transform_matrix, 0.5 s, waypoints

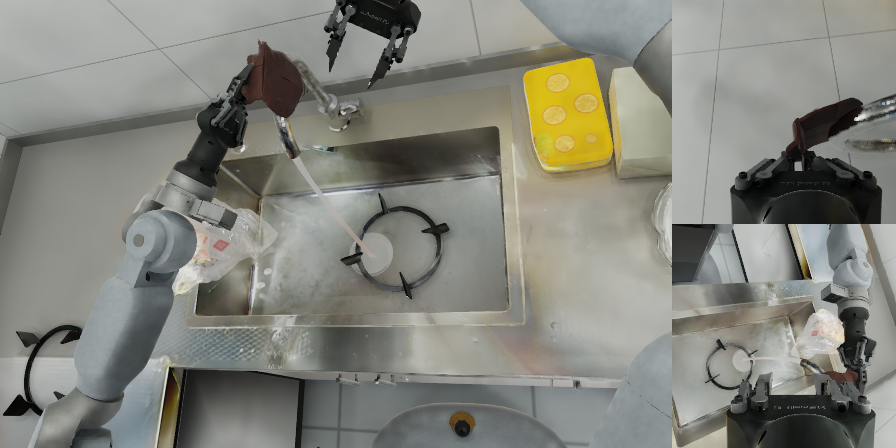R 531 -16 634, -17 56 -81, 29 82 50, 48. L 631 181 549, 89 -45 6, 9 4 -100, 10. Camera 140 -212 1169, 33 34 -88, 4 -94 -35
right matrix: -0.944 0.286 -0.167 0.531 0.148 0.815 0.560 -0.016 0.296 0.503 -0.812 0.634; gripper: 0.048
left matrix: -0.446 0.087 0.891 0.631 -0.892 0.043 -0.450 0.181 -0.077 -0.995 0.058 0.549; gripper: 0.010

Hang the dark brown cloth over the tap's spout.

right matrix: -0.944 0.285 -0.166 0.531 0.148 0.816 0.558 -0.016 0.295 0.502 -0.813 0.634; gripper: 0.050
left matrix: -0.446 0.107 0.888 0.632 -0.826 -0.431 -0.363 0.205 0.344 -0.896 0.281 0.502; gripper: 0.000
